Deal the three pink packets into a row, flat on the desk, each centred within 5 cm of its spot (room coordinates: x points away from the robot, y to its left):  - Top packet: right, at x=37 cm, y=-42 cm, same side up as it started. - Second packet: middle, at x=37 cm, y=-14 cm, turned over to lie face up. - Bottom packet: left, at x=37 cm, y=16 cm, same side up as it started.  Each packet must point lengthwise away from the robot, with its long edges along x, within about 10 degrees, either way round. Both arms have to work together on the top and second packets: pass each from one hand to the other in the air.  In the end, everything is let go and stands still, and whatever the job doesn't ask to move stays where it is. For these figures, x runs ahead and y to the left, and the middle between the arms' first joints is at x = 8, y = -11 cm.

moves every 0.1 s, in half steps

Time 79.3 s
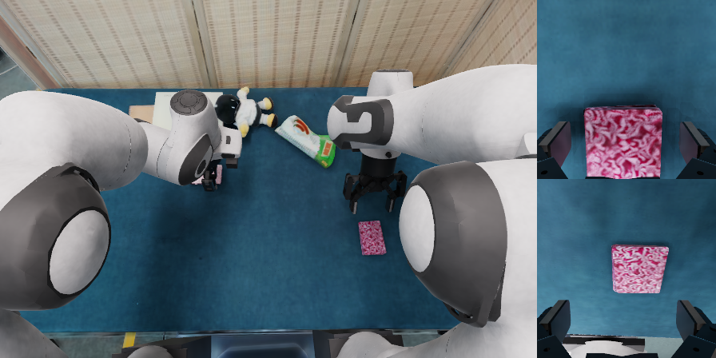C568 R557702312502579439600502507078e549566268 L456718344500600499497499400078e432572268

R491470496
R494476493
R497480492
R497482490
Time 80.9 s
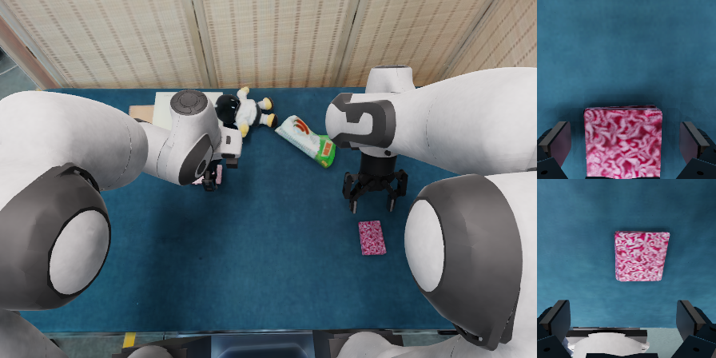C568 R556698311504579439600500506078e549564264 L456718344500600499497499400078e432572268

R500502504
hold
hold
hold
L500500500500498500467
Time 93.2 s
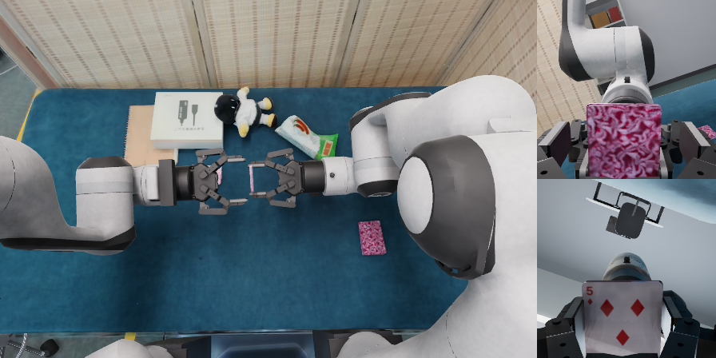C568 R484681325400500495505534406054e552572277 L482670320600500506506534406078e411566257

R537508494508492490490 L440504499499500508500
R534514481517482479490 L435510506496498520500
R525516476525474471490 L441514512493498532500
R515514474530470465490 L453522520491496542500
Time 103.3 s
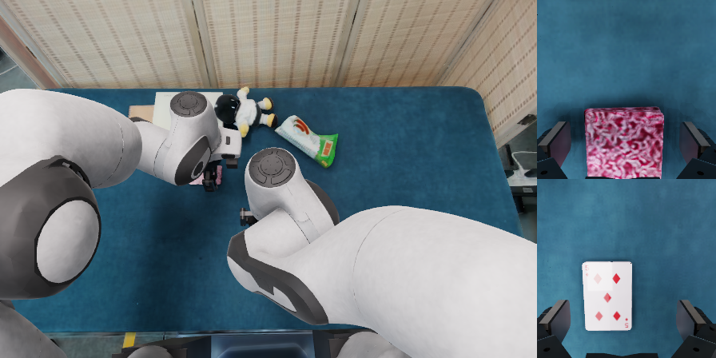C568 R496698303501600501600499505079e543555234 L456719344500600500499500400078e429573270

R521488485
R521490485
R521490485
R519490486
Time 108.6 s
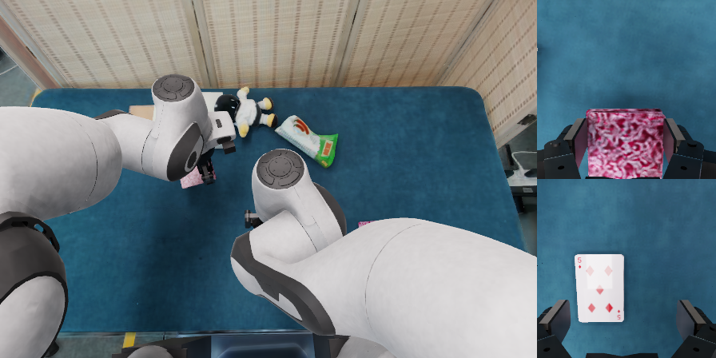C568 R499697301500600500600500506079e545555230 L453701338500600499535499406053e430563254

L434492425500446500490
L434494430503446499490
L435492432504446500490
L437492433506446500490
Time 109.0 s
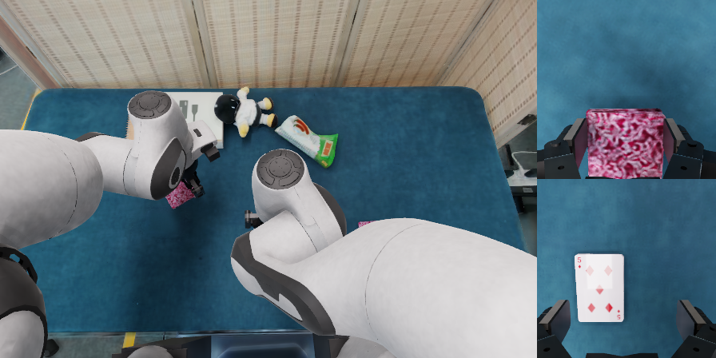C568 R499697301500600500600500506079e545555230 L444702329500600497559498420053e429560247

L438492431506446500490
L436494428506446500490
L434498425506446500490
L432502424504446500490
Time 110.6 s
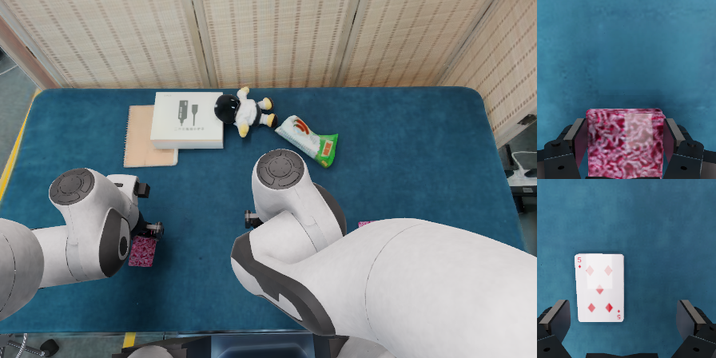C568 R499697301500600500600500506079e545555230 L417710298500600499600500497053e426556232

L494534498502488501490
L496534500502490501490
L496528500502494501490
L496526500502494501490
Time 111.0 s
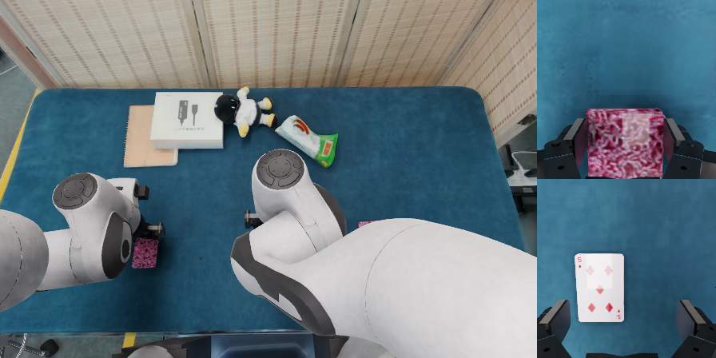C568 R499697301500600500600500506079e545555230 L417713298500600500600500503053e425557237

L496526500502494501490
L495524502502494501490
L495520502
L495516502
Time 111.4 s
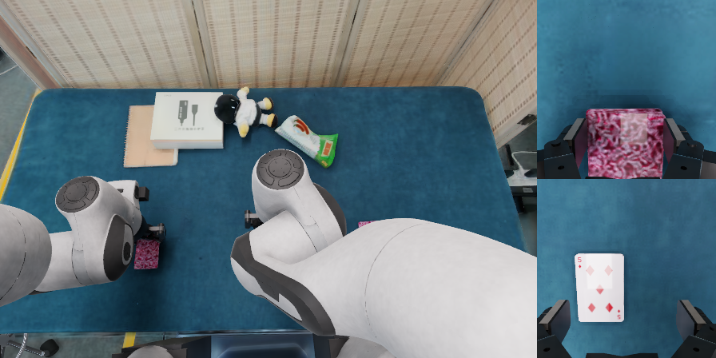C568 R499697301500600500600500506079e545555230 L417715297501600500600500506053e424557239

L496512505
L496508505
L496508505
L496508505
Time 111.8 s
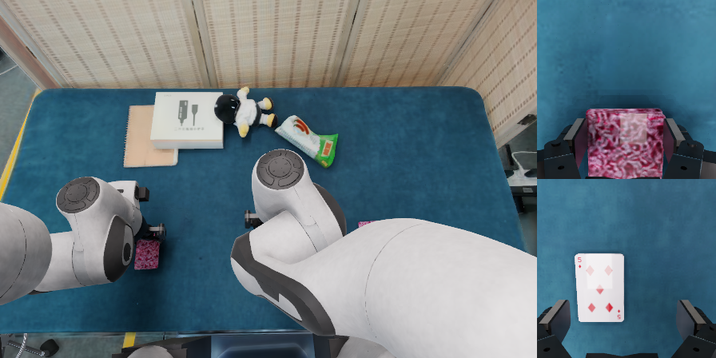C568 R499697301500600500600500506079e545555230 L417715297500600500600500506053e424558240

L496508505
L499506502
L501504503
hold
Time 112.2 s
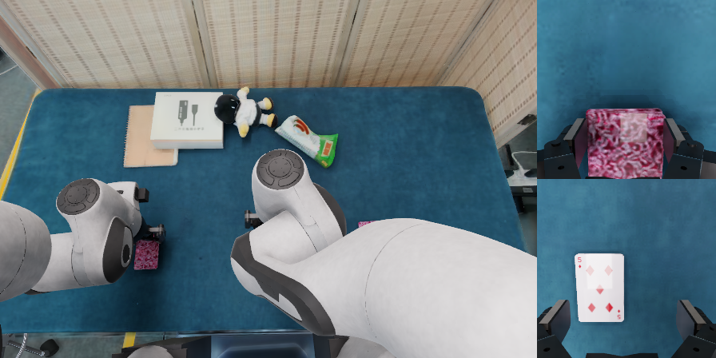C568 R499697301500600500600500506079e545555230 L416716297500600500600500506053e423558242

hold
hold
hold
hold
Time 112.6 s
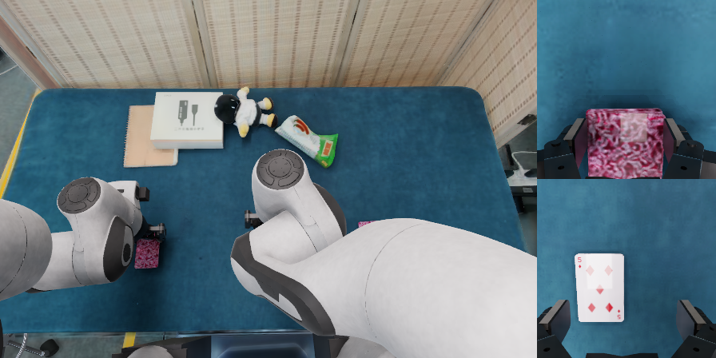C568 R499697301500600500600500506079e545555230 L416716298500600501600500506053e423558242

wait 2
L499502497
L499504497
L499506497
L499510497
L498512499
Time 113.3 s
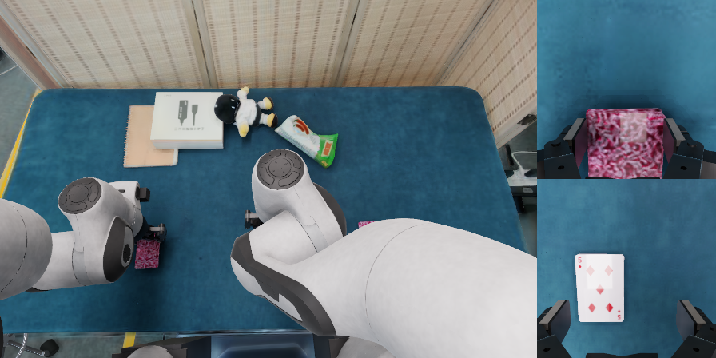C568 R499696301500600500600500506079e545555230 L417717298500600500600500506053e423558242

L498512499
L497512501
L496512500
L495510502
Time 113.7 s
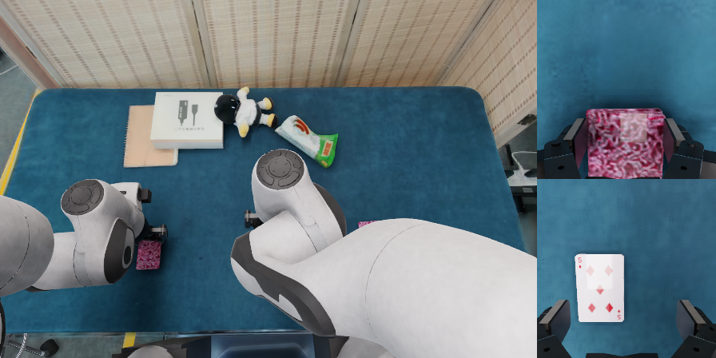C568 R499696301500600500600500506079e545555230 L417718298500600500600500506053e422559244

L495506502
L495504502500500500525
L495502502500500500525
L495502502500500500525
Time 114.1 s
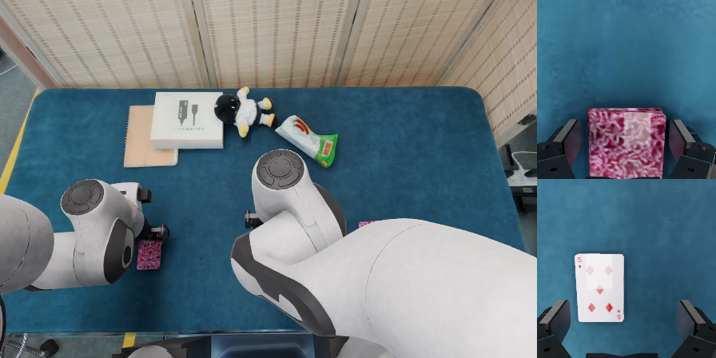C568 R499697301500600500600500506079e545555230 L417719298500600500600500506070e422559245

L497502501500500500514
hold
hold
hold
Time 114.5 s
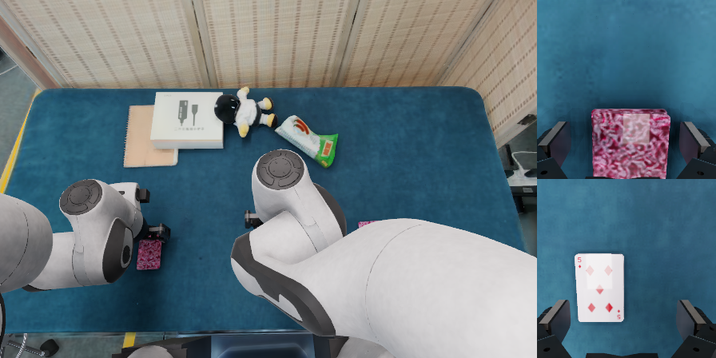C568 R499697301500600500600500506079e545555230 L416719298500600500600500507078e422559245

hold
hold
hold
hold
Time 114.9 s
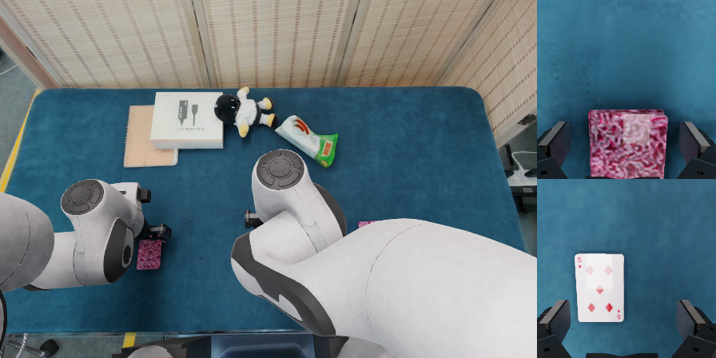C568 R499696301500600500600500506079e545555230 L416719298500600500600500506078e422559245

hold
L498490499
L498480499
L497456501
L498434499
L500398500
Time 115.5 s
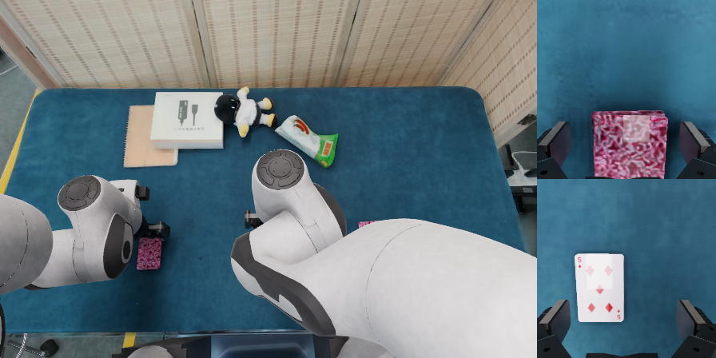C568 R499696301500600500600500506079e545555230 L416716299501600499600499506078e423558241

L502372501
L503372499
L507382494
L507420488
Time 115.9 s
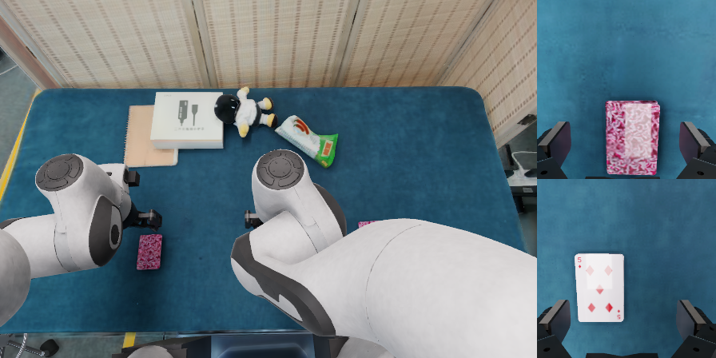C568 R499696301500600500600500506079e545555230 L415700301499600500600501506078e428555224

L509454484
L509480482
L509496478
L509498478
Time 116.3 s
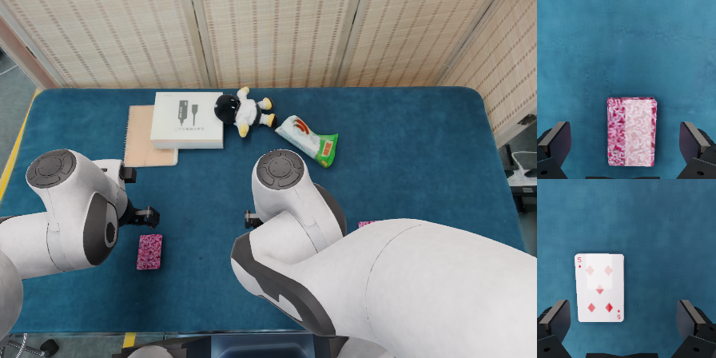C568 R499696301500600500600500506079e545555230 L415697301499600501600501506078e429555218

L508496482
L505492489
L502490496
L498492499
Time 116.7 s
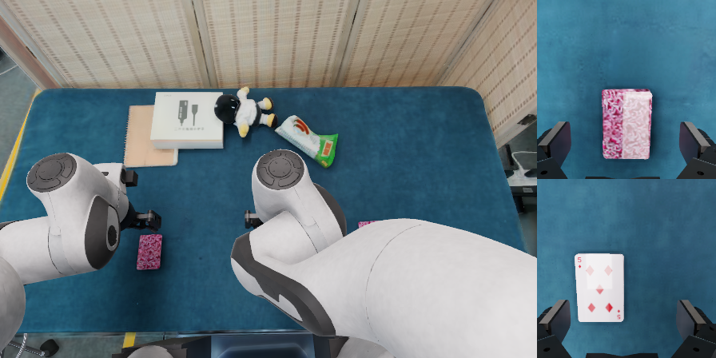C568 R499696301500600500600500506079e545555230 L417697299500600500600500506078e430555216

L497494501
L496500500
hold
L497504501
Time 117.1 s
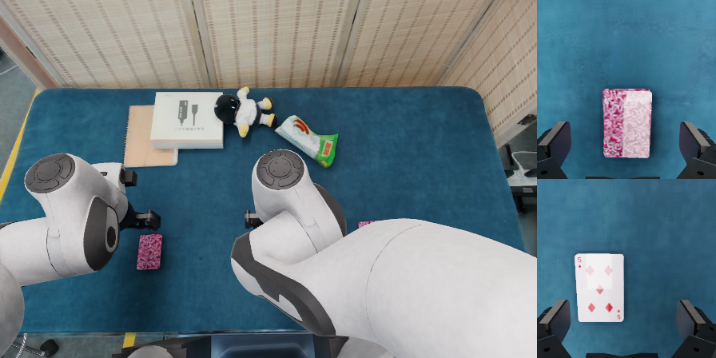C568 R499696301500600500600500506079e545555230 L416696299500600500600500506078e431555214

L497504501
L497504501
L497504501
L497504501
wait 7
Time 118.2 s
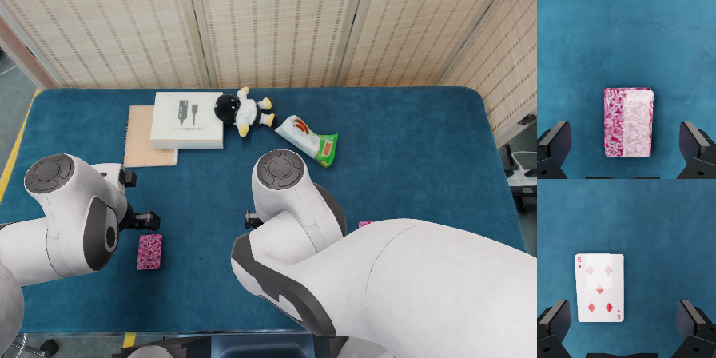C568 R499696301500600500600500506079e545555230 L416696299500600500600500506078e431555215

hold
L500500504
L500498504
L500498506
L500498504
L500498504
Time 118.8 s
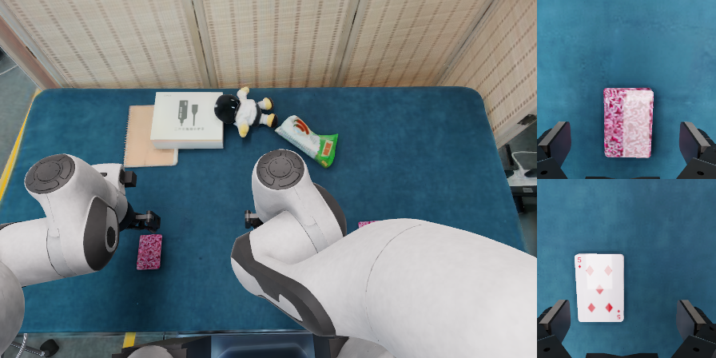C568 R499696301500600500600500506079e545555230 L416697299500600500600500506078e431555215

hold
hold
hold
hold
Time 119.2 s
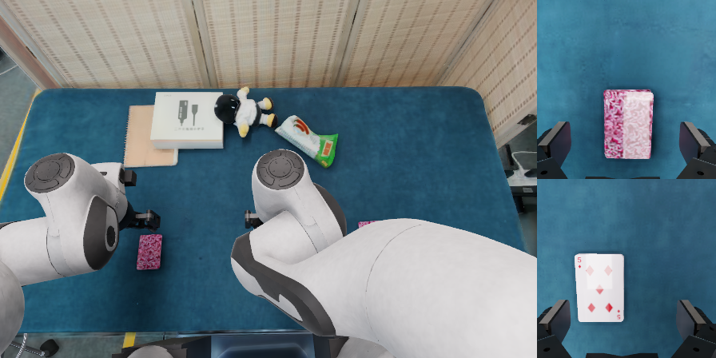C568 R499696301500600500600500506079e545555230 L416696299500600500600500506078e431555215

hold
hold
hold
hold
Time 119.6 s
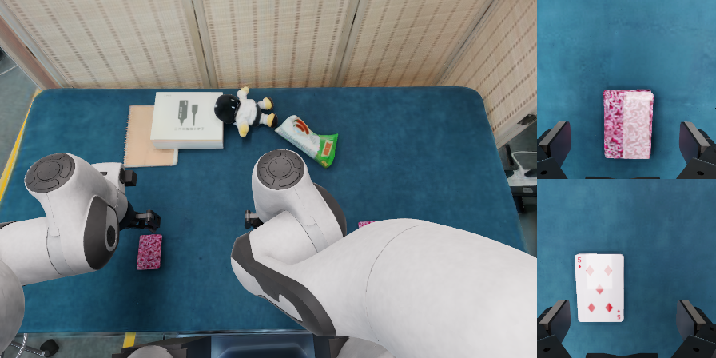C568 R499696301500600500600500506079e545555230 L416696299500600500600500506078e431555215

done
